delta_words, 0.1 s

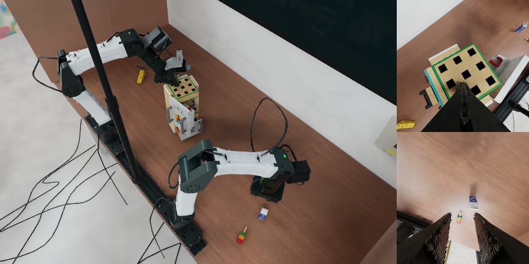R 227 931 397, -2 100 7, 93 4 -35, 40. L -85 783 805, 57 82 -3, -6 0 -100, 0. Camera 1070, 0 81 59, 100 0 0

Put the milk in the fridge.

R right 15 down 11 near 17 tipnear 5 cw 3 tipleft 1 open 1 L left 9 down 28 away 2 tipnear 1 ccw 1 tipleft 6
